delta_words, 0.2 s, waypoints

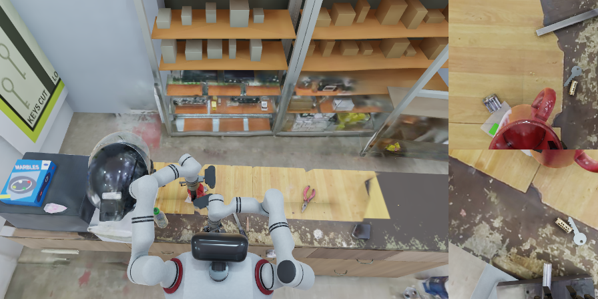R -41 1266 372, -8 100 -1, 89 7 45, 22. L -127 1214 524, 0 100 0, 1 0 -100, 4. Camera 1342, 1 83 55, 100 -1 0

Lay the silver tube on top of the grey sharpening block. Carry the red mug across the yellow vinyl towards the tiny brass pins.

R right 5 up 8 away 19 tipaway 6 ccw 3 tipleft 6 open 1 L right 0 tipaway 0 close 4
